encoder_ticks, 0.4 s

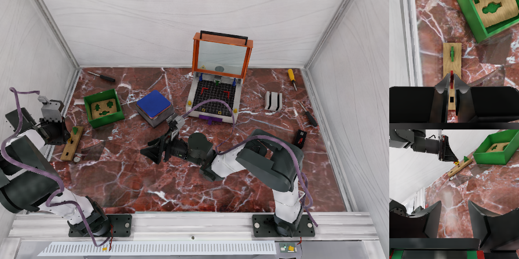R joints 56 114 46 69 -12 30, 237 153 138, 36 93 1, 81 -31 -51, 50. L joints 39 91 48 -9 29 34, 323 485 67, 72 -4 -69, -8 -100 -2, 4. Camera -120 2 857, 51 -1 -86, 0 -100 1
2689,3342,2569,2828,1912,2394,50,2486,3088,2595,1947,2381,2430,4

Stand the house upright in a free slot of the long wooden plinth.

2689,3342,2569,2828,1912,2394,50,2491,3119,2595,1946,2387,2439,0
